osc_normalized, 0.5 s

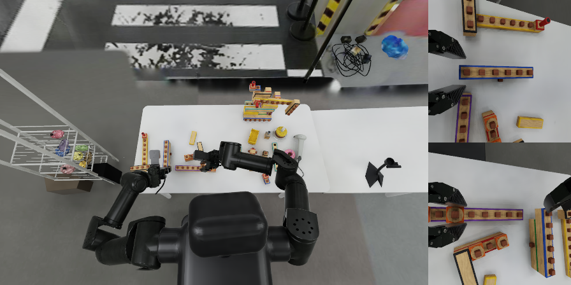R 392 96 75, 2 46 -89, 100 -5 0, 30. L 382 324 94, 45 2 -90, 2 -100 -1, 49. Camera 47 22 1337, 37 0 -93, -2 -100 -1

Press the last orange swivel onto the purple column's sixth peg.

[-0.002, -0.002, -0.031, -0.001, -0.017, -0.006, 1.00, 0.000, 0.000, 0.000, 0.000, 0.000, 0.000, 0.06]
